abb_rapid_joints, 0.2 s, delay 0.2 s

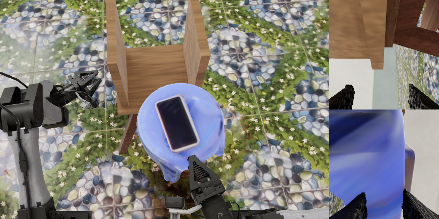R joints 99 51 24 15 76 -83, 132 -79 675, 93 37 -5, 2 10 99, 35. L joints 9 154 70 81 62 92, 513 241 425, 60 -80 -1, -2 0 -100, 57. Camera -4 -7 1288, 41 -1 -91, 0 -100 1
T_ROB_R: MoveAbsJ [98.9,50.8,23.9,14.6,75.8,-82.9], vmax, fine, tool0;
T_ROB_R: g_MoveTo 34.9;
T_ROB_L: MoveAbsJ [9.4,154.5,70.4,81.5,62.2,91.6], vmax, fine, tool0;
T_ROB_L: g_MoveTo 57.0;

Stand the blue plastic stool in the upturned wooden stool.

T_ROB_R: MoveAbsJ [93.6,67.5,30.0,30.7,76.7,-82.9], vmax, fine, tool0;
T_ROB_R: g_MoveTo 0.0;
T_ROB_L: g_MoveTo 56.5;
